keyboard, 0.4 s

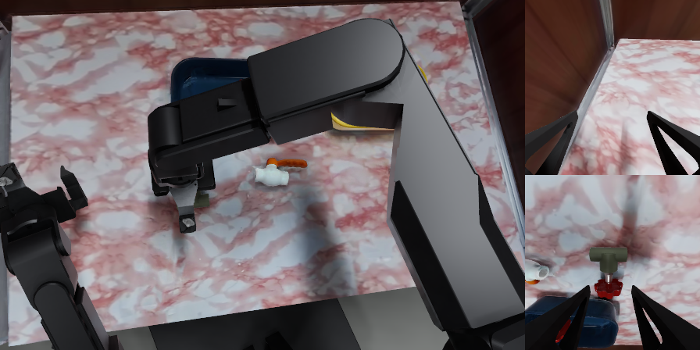R -65 705 141, 0 100 0, -99 0 -15, 59. L -326 673 126, -40 57 72, 91 12 40, 99. Base. Camera 791, 11 97 21, 99 -12 0

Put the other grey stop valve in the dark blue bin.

R> a1 f14 w3 e1 j1 L> x1
